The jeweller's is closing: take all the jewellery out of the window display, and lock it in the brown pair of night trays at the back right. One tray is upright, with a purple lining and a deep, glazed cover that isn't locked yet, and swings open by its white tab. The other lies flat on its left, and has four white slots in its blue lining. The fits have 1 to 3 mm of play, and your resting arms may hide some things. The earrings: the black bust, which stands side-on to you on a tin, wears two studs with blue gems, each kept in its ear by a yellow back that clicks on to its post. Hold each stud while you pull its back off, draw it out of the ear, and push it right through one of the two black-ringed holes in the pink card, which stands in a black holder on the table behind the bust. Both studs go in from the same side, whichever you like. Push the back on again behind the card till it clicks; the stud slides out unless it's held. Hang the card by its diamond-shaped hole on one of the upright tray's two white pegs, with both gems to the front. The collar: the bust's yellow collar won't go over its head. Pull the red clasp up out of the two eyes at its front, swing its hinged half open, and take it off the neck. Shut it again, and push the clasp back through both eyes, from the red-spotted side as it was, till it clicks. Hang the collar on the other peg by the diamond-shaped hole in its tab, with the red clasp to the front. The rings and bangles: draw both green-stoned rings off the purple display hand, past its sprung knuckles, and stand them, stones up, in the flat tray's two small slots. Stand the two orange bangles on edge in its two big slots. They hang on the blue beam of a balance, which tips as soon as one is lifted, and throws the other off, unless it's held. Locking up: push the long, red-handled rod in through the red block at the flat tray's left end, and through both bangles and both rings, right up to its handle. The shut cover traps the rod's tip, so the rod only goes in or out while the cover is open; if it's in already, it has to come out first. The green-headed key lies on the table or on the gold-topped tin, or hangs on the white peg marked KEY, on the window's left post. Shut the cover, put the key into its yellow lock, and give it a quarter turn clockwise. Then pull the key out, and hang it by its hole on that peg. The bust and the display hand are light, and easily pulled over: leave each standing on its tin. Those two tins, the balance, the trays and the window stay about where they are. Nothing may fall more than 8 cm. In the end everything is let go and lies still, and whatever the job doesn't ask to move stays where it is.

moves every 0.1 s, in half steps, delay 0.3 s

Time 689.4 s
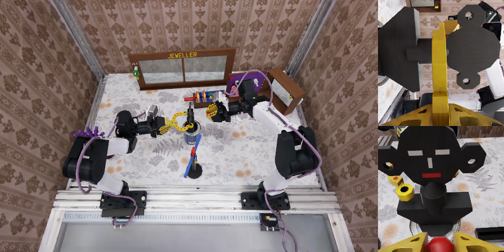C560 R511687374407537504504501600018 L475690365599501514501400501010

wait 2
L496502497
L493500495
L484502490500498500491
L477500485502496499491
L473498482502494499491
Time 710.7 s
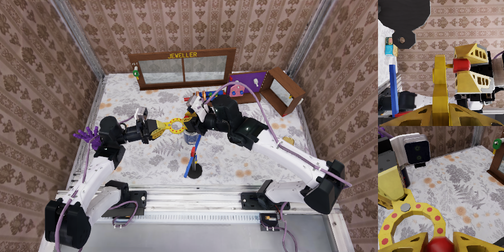C560 R489661355418539542545499589018 L472668350597501524501400501010

R491482491503494505490 L497502508
R491482491504494507490 L497502508
R491482491503494505490 L497502508
R491482491504494507490 L497502508
R491482491504494507490 L497502508
R491482491503494505490 L497502508
R491482491503494505490 L497502508
R491482491503494505490 L497502508
R491482491501494506490 L497502508
R491482491503494505490 L497502508
R491482491503494505490 L497502508
R491482491501494506490 L497502508
R491482491501494506490 L497502508
R491482491503494505490 L497502508
R491482491503494505490 L497502508
R491482491503494505490 L497502508
R491482491503494505490 L497502508
R493482490503494505490 L497502508
R491482491503494505490 L497502508
R491482491503494505490 L497502508
R493482495503494505490 L497502508
R495482498503494505490 L497502508
R495482504503494505490 L497502508
R496482511503494505490 L497502508
R495482509503494505490 L497502508
R495484512503494505490 L496502506
R494486514503494505490 L497502504
R494486514502494504490
R497488521 L504498485502510499491
R501486529 L511494468504520498491
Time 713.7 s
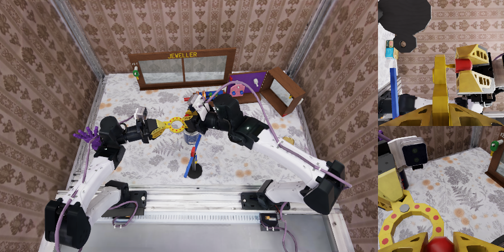C560 R489660355417537541545500589018 L471669352596501528501400502010

R502484532504506500490 L514494464504524498491
R504486536505508497490 L513494463504524498491
R504494536505510497490 L515494462504526498491
R504496536505510496490 L514492460504526500491
R507500537505510496490 L514492460504526498491
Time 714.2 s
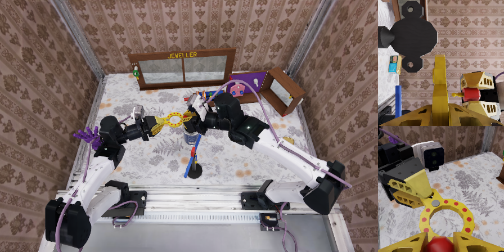C560 R488658353414535536539502592018 L470670356593502537501400503010

R507500537505510496490 L514492460504526500491
R506500535505510496490 L514490460506526499491
R504500536505510496490 L514490460506526499491
R504500536505510496490 L514488460506526499491
R506500535505510496490 L514488460506526499491
